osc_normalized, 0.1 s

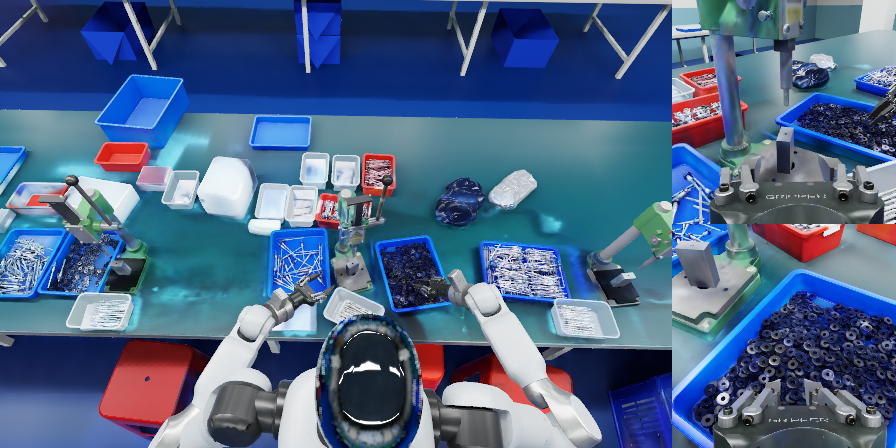R 497 -236 57, 50 49 -71, 70 -72 0, 24. L 444 89 153, 68 -64 -36, -68 -73 0, 60. Camera -101 36 1273, 57 3 -82, 5 -100 1

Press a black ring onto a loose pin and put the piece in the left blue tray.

[-0.001, -0.001, -0.018, -0.002, 0.004, 0.002, 0.55, 0.000, 0.000, 0.000, 0.000, 0.000, 0.000, -0.17]
